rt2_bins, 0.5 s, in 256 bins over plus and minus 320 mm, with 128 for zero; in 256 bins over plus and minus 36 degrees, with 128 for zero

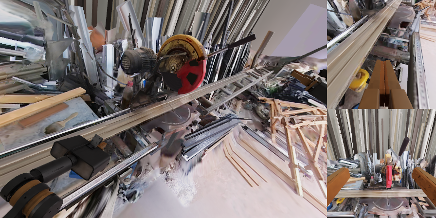R 586 -680 607, 92 39 5, 39 -92 0, 72. L 703 -112 168, 59 -68 -44, -76 -66 0, 0. Base. Head -30 42. Camera 339 -16 677, 64 -51 -58, -38 -86 33

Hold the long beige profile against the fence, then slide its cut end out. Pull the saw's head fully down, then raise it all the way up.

0 128 128 128 128 128 128 0 128 128 128 128 128 128 255 137 124 128 128 128
